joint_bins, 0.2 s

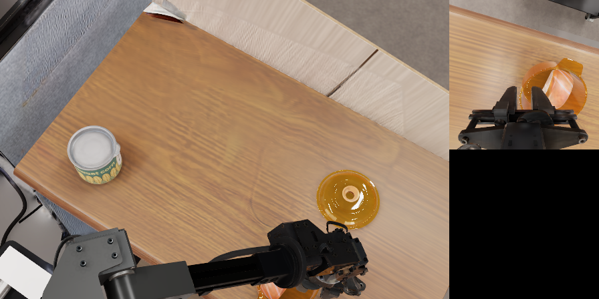R joints -35 15 20 1 55 -54, 265 -176 40, -1 0 -100, -32 95 1, 18. Camera 65 -177 845, 33 23 -92, 58 -81 0

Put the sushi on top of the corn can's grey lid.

132 116 130 128 139 143 147
